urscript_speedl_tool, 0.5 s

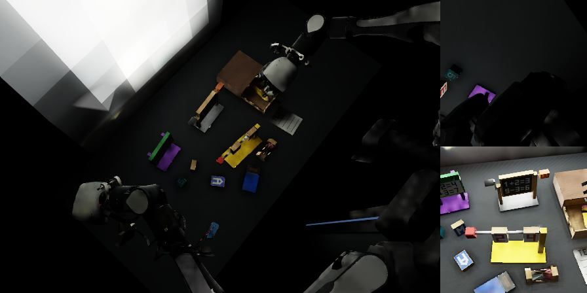R 179 931 504, 17 96 -20, -72 -1 -70, 27, tips -48 -98 66, -48 -45 70, -30 -74 2, -42 -74 -12, -52 -71 -29. L -295 805 88, -1 98 20, -100 0 -8, 57, tips 8 -111 80, 9 -28 81, 18 -73 14, 36 -72 6, 55 -70 -2. Camera 1011, 0 96 29, 100 0 0

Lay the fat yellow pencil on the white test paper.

speedl(in_tool([-0.032, 0.001, 0.002, 0.01, 0.16, 0.08]), a=5) # right
rq_move(163) # right
set_thumb([0.000, 0.000, 0.000]) # right
set_index([0.000, 0.000, 0.000]) # right
set_middle([0.000, 0.000, 0.000]) # right
set_ring([0.000, 0.000, 0.000]) # right
set_little([0.000, 0.000, 0.000]) # right
speedl(in_tool([0.000, 0.000, 0.000, 0.00, 0.00, 0.00]), a=5) # left
rq_move(89) # left
set_thumb([0.000, 0.000, 0.000]) # left
set_index([0.000, 0.000, 0.000]) # left
set_middle([0.000, 0.000, 0.000]) # left
set_ring([0.000, 0.000, 0.000]) # left
set_little([0.000, 0.000, 0.000]) # left
